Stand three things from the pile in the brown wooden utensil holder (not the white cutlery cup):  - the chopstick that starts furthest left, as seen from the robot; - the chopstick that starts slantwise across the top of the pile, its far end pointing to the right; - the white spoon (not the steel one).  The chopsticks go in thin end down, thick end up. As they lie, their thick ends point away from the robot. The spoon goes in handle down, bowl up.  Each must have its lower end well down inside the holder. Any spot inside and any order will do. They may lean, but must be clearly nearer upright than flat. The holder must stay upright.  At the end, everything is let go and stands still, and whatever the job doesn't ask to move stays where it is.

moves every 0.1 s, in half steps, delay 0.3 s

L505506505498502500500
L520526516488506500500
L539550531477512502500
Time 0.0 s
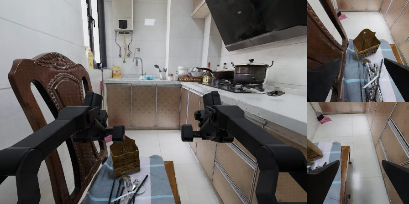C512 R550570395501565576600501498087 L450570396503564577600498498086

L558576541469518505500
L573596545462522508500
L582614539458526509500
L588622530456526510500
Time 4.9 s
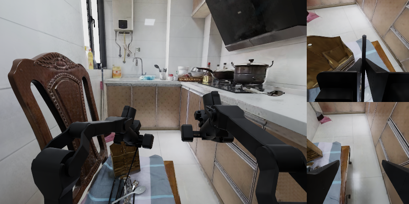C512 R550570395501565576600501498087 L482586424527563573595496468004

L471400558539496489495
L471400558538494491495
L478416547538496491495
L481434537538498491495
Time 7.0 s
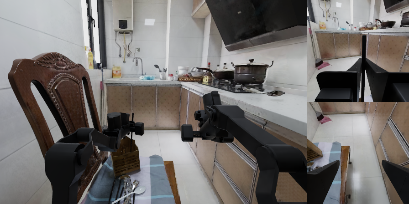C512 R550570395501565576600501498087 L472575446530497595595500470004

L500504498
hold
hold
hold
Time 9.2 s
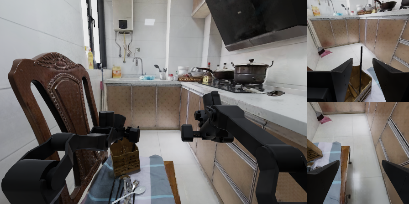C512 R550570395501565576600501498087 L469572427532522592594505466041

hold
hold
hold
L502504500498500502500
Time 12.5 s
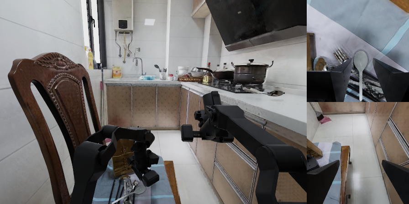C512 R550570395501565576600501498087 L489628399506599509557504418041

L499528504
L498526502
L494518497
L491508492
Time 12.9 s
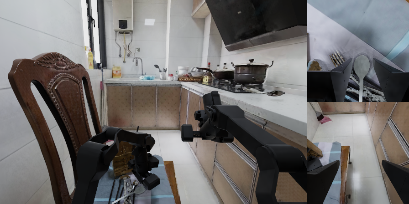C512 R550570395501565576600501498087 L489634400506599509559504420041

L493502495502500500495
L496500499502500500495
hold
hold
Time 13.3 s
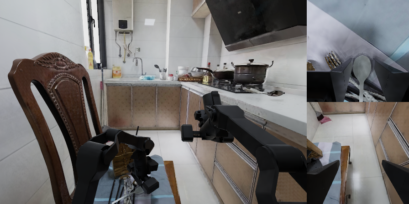C512 R550570395501565576600501498087 L488636399506599509559504420038

hold
hold
L500500500500500500464
L500500500500500500464
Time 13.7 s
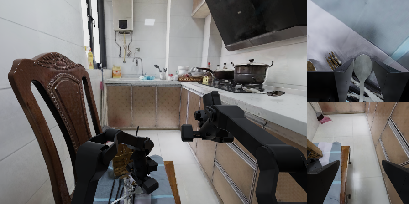C512 R550570395501565576600501498087 L488636399506599509559504420036

L500500500500500500468
L500500500500500500469
L500500500500500500469
L500488500
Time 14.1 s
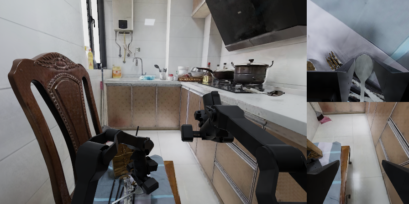C512 R550570395501565576600501498087 L488636399506599509559504420031

L500474500
L495452505507496495490
L488440508514490492490
L481436513522484490490
L477440514527482486490
L475442516529482485490
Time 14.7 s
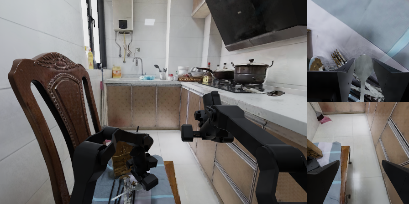C512 R550570395501565576600501498087 L487628400508599514561506421031

L475440518531480485490
L475442516529480485490
L475442514529482485490
L475440516531482485490
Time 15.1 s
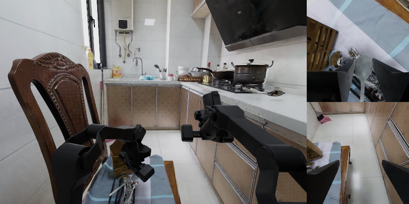C512 R550570395501565576600501498087 L482616404514593534572514432031

L475440516531480483490
L475440518529480483490
L472440521529482485490
L468436529531482485490
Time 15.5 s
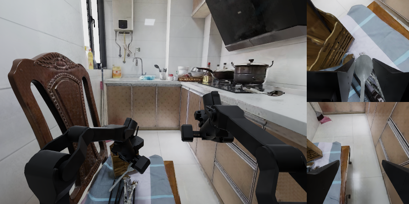C512 R550570395501565576600501498087 L477605407517582555582519446031

L465436535531482485490
L463434538531484485490
L462434540531484485490
L462434542531484483490
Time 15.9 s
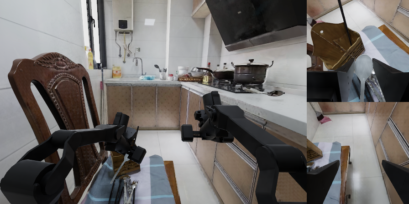C512 R550570395501565576600501498087 L471592413517566573590519462031

L462434542531484483490
L462434540531484483490
L460432540533484486490
L462436540531484483490
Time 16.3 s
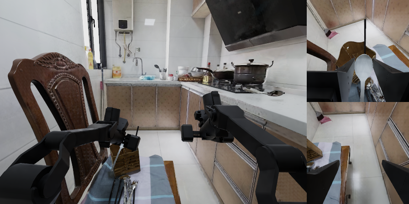C512 R550570395501565576600501498087 L463580422513547587596516477031

L465438538531484483490
L475456526533488484490
L485472516535494486490
L493486507533496486490
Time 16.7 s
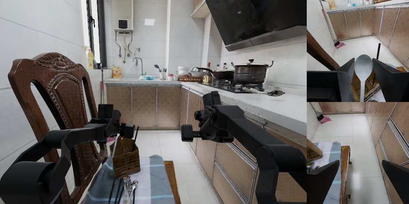C512 R550570395501565576600501498087 L455567430507526596599508491031

L498492502533498486490
L500496500526500488490
L500498500518500491490
L500500500507500495490
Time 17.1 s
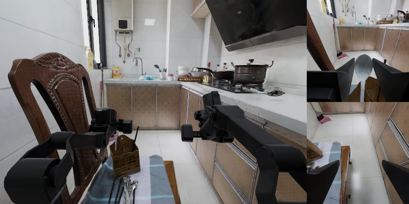C512 R550570395501565576600501498087 L453563433504502600600500496031

hold
hold
hold
hold
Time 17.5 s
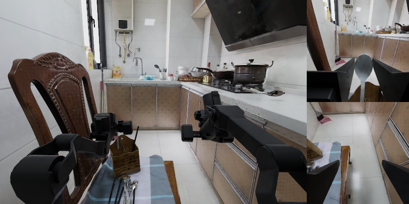C512 R550570395501565576600501498087 L453563433504494600600496496031

L502508502
L501530506
L505562509
L506586509
L506598503
L505598495
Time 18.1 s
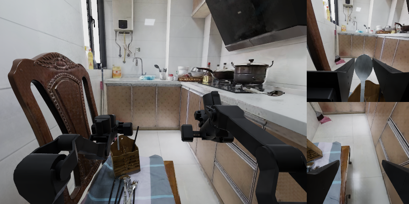C512 R550570395501565576600501498087 L454569434504494600600496496031

L504588489
L504566487
L502542488
L501516494
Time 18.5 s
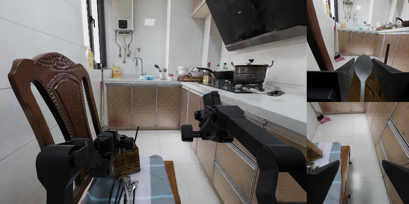C512 R550570395501565576600501498087 L455588433504494600600496496031

hold
hold
hold
hold
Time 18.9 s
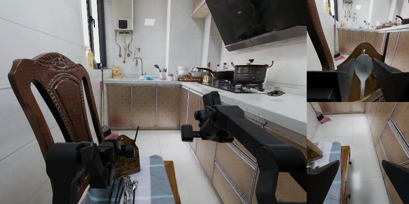C512 R550570395501565576600501498087 L455594431504494600600496496031

hold
hold
L500500500500500500514
L500502500500500500513
L500500500500500500512
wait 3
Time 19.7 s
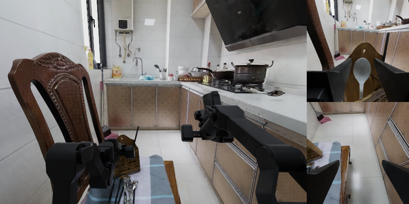C512 R550570395501565576600501498087 L455593431504494600600496496044

hold
hold
L498492486498500502500
L499482471494500501500
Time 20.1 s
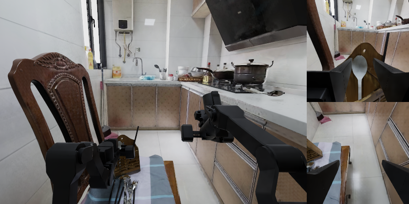C512 R550570395501565576600501498087 L455593431504494600600496496042

L498470451484500499494
L497462437476498498494
L497464437468498498481
L498466443466498498489
L499476457474500499486
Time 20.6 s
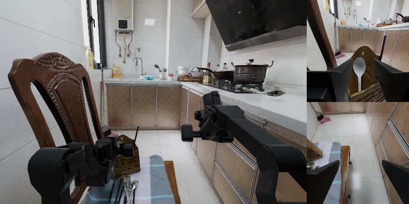C512 R550570395501565576600501498087 L455587423504504600600496497031

L497482469482500499500
L499492484492500499495
L501496496
hold
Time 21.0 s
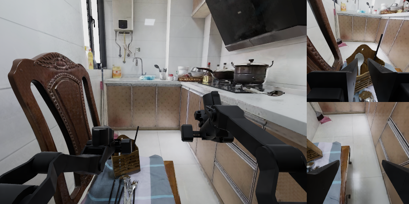C512 R550570395501565576600501498087 L454582413503522597600495498010

hold
hold
hold
L500504500496500499500
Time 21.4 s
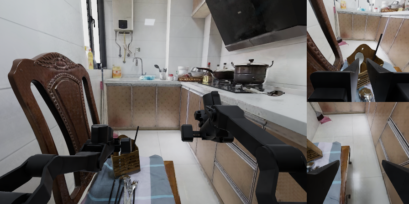C512 R550570395501565576600501498087 L454582413503523597600495498014

L501514504490498500500
L503534509482498501500
L503550509474498499500
L503564507465498500500
L502574502459496501500
L502582498455496502500
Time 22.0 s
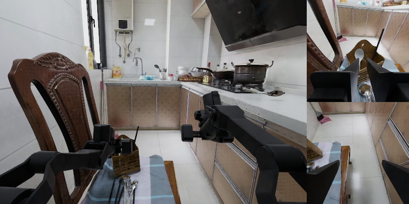C512 R550570395501565576600501498087 L455589414502537593600495500014

L504586490451496502500
L502588480447496503500
L499584471444496504500
L498578463446494507500
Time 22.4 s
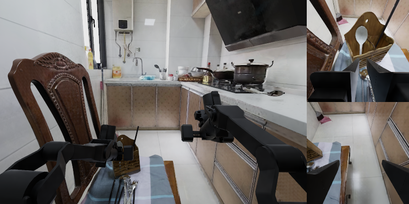C512 R550570395501565576600501498087 L455605412499565576600497504014

L497570457448494509500
L498560453450496509500
L496548453452496508500
L496538453458496507500
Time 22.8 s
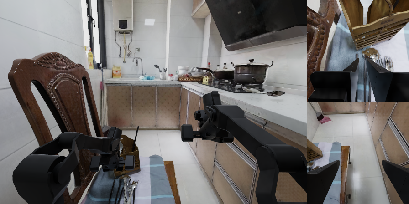C512 R550570395501565576600501498087 L455619405493586551600503508014

L495530457464496508500
L496522465470498507500
L497514473477498504500
L499506484486500502500
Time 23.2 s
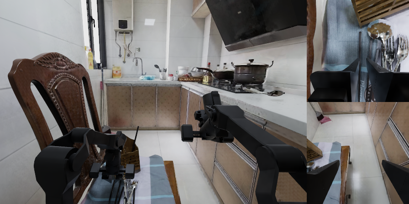C512 R550570395501565576600501498087 L454627396487596523599511508014

L499502494
hold
hold
hold
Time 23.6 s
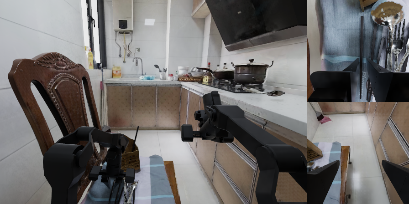C512 R550570395501565576600501498087 L454628392485598512599514507014

hold
L500510502
L497520504
L495526505
L495528505
L495520503
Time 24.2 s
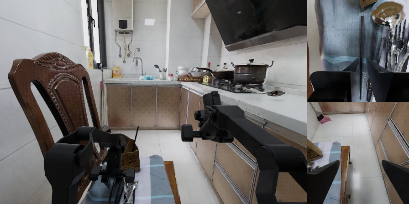C512 R550570395501565576600501498087 L454630393485598512599514507014

L495520503
L497524506
L497520504
L497516504
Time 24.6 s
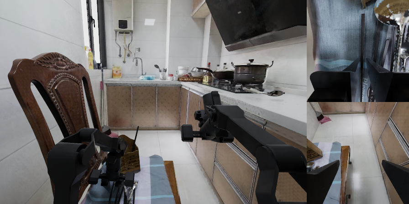C512 R550570395501565576600501498087 L453635394485598512599514507014

L498518502
L498514500500498502485
L498506500500498502485
L496504499500500502495
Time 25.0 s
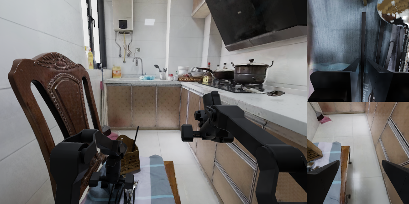C512 R550570395501565576600501498087 L452638394485598512599514507014

L496506497500500500495
L496506497498500500495
L497492493
L498480489
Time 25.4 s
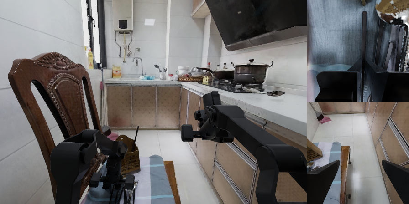C512 R550570395501565576600501498087 L453638394486598513599514507004

L500456486504500501495
L507436485508502499495
L514430498518506499495
L520432512529508499495
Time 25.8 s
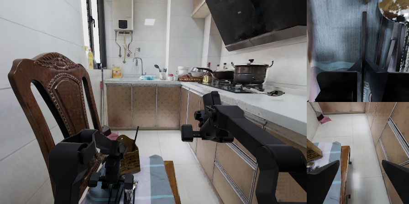C512 R550570395501565576600501498087 L452634393485598513599514507004

L527434521535510496495
L528434523537510496495
L528434525537510496495
L528436525537510496495
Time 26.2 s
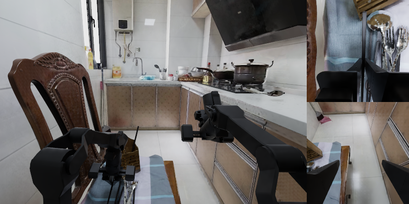C512 R550570395501565576600501498087 L456620394488594531599511505004

L528436525537510496495
L528434523537510496495
L525432529537510498495
L522430534537508496495
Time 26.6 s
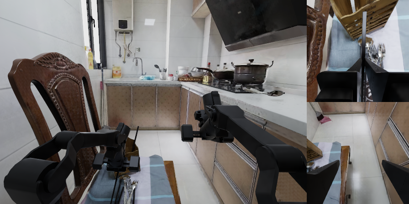C512 R550570395501565576600501498087 L462608400493584555600508500004

L515426551537504496495
L511420563540500495495
L508416570540498495495
L506416572540496495495
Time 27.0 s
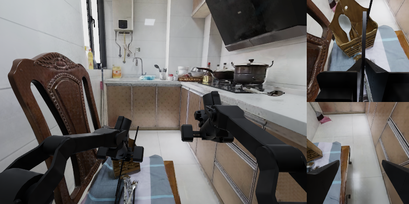C512 R550570395501565576600501498087 L467592409499564577600505496004

L506416572538496494495
L506418572538498494495
L506418570540498495495
L506420570540498495495
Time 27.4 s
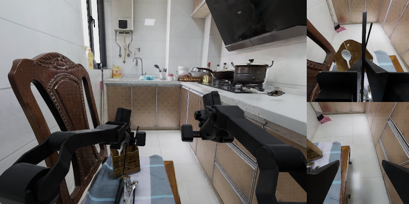C512 R550570395501565576600501498087 L469578422500544590600503499004

L505440552538498494495
L504458535538498494495
L501480516538498494495
L499492504537498496495
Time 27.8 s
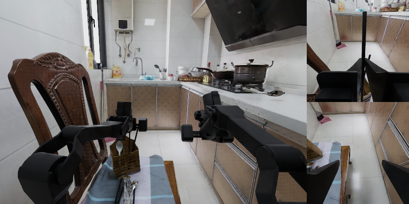C512 R550570395501565576600501498087 L470563436500519598600499500004

L498498500527498497495
L500500500519498497495
L500498500509500497495
hold
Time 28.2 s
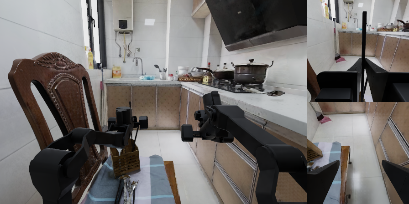C512 R550570395501565576600501498087 L470560438499495600600496501004

hold
hold
hold
L502514502
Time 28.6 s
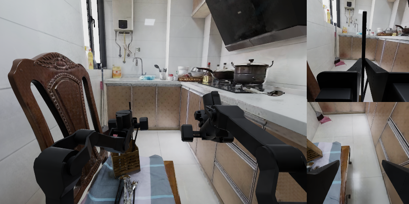C512 R550570395501565576600501498087 L470561439499491600600495501004

L505550509
L510594510
L513624506
L511626496
L506602487
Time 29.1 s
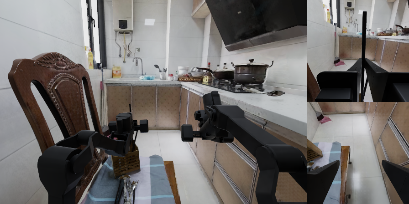C512 R550570395501565576600501498087 L471570440499491600600495501004

L502564486
L501528494
L500506500
hold
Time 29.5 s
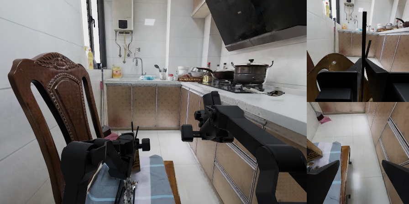C512 R550570395501565576600501498087 L473590437499491600600495501004

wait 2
L500500500500500500517
L500500500500500502517
L500500500500500500516
hold
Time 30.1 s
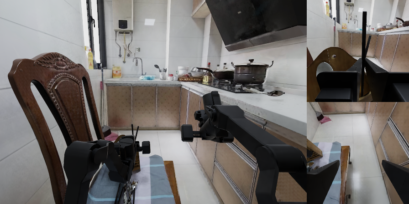C512 R550570395501565576600501498087 L473591437499491600600495501005

hold
hold
hold
L501490484498500502500
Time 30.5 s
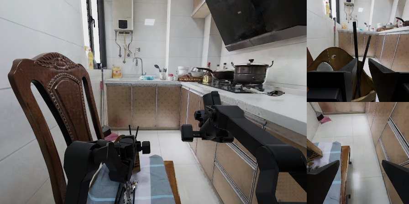C512 R550570395501565576600501498087 L473591437499491600600495501022

L501482472493502503500
L499466449485504505506
L496458432479506506506
L492456428472508507519
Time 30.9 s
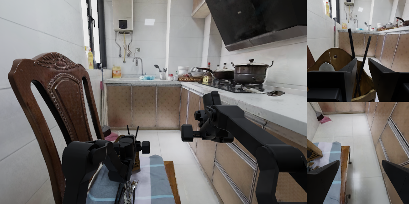C512 R550570395501565576600501498087 L473589435499493600600496501022

L492460430470510509514
L493468446476508508513
L494478462483506505500
L497488483491502503505
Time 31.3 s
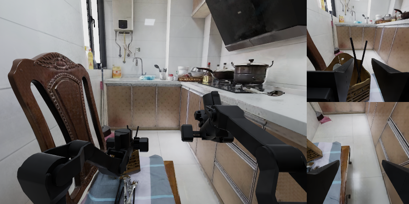C512 R550570395501565576600501498087 L471580421504511599600500496046

L497494493
hold
hold
hold
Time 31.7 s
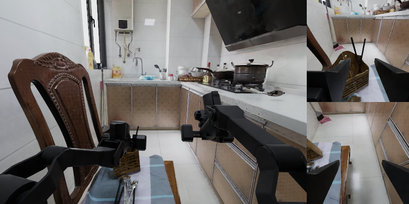C512 R550570395501565576600501498087 L471577416506519598600502493048

hold
hold
hold
hold
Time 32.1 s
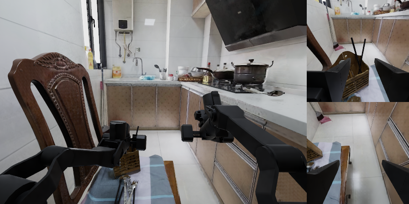C512 R550570395501565576600501498087 L471577416506518598600502493048

hold
hold
hold
hold
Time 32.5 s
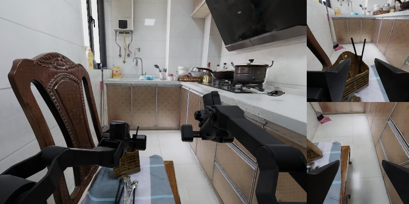C512 R550570395501565576600501498087 L471577416506518598600502493048

hold
hold
hold
hold
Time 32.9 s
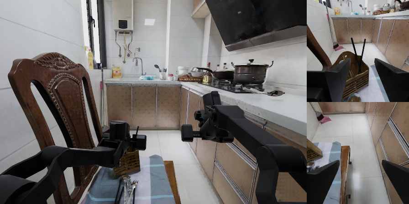C512 R550570395501565576600501498087 L471577416506518598600502493048

done
